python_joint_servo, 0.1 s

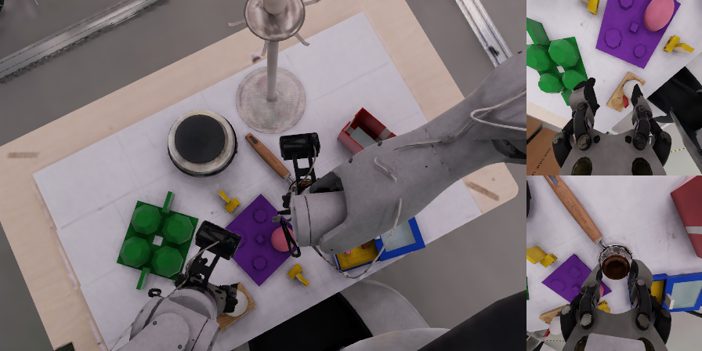R joints -15 -67 -36 -94 90 46 -43, 317 -121 44, 28 -10 -95, -35 -94 -1, 47. L joints 56 -45 -13 -112 50 17 -55, 248 106 92, 18 -24 -95, -78 -63 0, 59. Camera 230 20 1024, 16 -8 -98, -46 -89 0
right.servo_j([-0.263, -1.164, -0.635, -1.646, 1.569, 0.796, -0.756])
right.gripper.move(0.047)
left.servo_j([0.983, -0.789, -0.220, -1.954, 0.875, 0.289, -0.967])
left.gripper.move(0.059)

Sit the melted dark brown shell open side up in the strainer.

right.servo_j([-0.261, -1.216, -0.689, -1.588, 1.569, 0.755, -0.729])
right.gripper.move(0.042)
left.gripper.move(0.060)
